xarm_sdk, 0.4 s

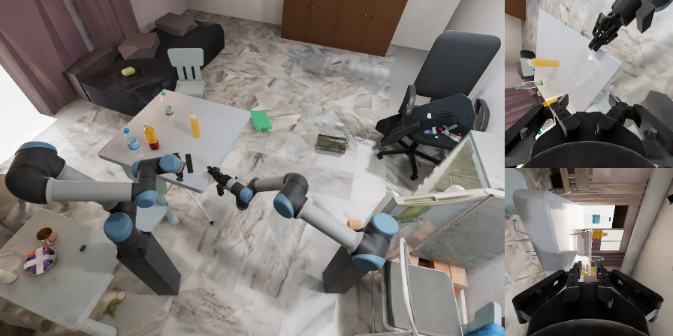R 438 243 805, 64 77 0, 1 0 100, 29. L 327 371 970, 56 11 -82, -81 -16 -57, 84. Camera -540 0 2066, 62 -1 -79, -1 -100 0
right.set_servo_cartesian([437.7, 243.4, 804.7, 90.2, -0.3, 140.3])
right.set_gripper_position(291)
left.set_servo_cartesian([327.3, 370.9, 969.8, -145.2, -0.1, -78.9])
left.set_gripper_position(841)

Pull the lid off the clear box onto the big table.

right.set_servo_cartesian([446.8, 252.9, 803.7, 90.4, -0.1, 140.3])
right.set_gripper_position(159)
left.set_servo_cartesian([327.3, 370.9, 969.8, -145.2, 0.0, -78.9])
left.set_gripper_position(843)
